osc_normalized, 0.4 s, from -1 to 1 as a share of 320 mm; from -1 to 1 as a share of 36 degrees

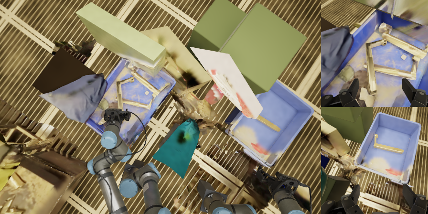R 377 -370 402, 46 -3 -89, -1 -100 3, 88. L 444 498 233, 51 16 -84, 28 -96 -2, 87. Camera 468 246 1404, 6 1 -100, 29 -96 0

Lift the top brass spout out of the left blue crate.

[0.000, 0.000, 0.000, 0.000, 0.000, 0.000, -1.00, -0.013, 0.047, -0.180, -0.001, -0.050, 0.143, -0.99]
